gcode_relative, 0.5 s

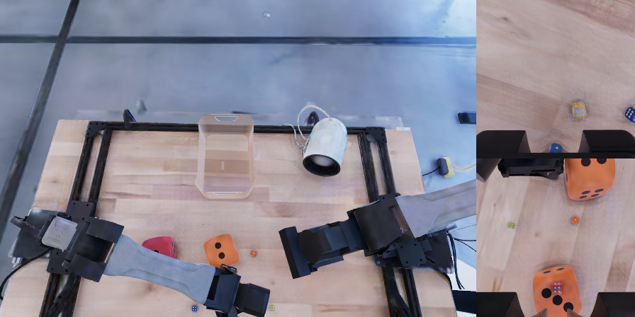R -67 -187 156, -8 35 -93, 98 22 0, 23. L -120 38 27, -9 -2 -100, -30 95 1, 13. Camera -144 5 884, 40 -2 -91, -2 -100 1

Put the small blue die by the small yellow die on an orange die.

T1 G91 G1 X45.8 Y-52.7 Z9.2 A11.5 B2.2 C-7.5 S27.3
T2 G91 G1 X25.3 Y-1.7 Z66.7 A-0.2 B0.4 C30.3 S0.0
